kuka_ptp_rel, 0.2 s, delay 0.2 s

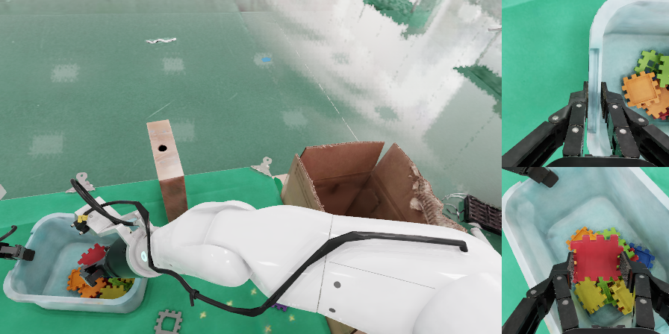R joints 86 -79 -86 67 -120 -37 110, 518 133 127, 37 54 -75, 68 -71 -18, 50. L joints -94 63 65 -32 103 64 -75, 566 282 108, 28 -14 -95, -26 -96 7, 13. Camera 222 -55 745, 60 -22 -77, -23 -97 10

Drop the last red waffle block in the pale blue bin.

R: PTP_REL {A1 -0.60, A2 -0.51, A3 -0.22, A4 -2.39, A5 2.05, A6 1.75, A7 -3.18}
R: GRIP(24.9)
L: GRIP(3.1)
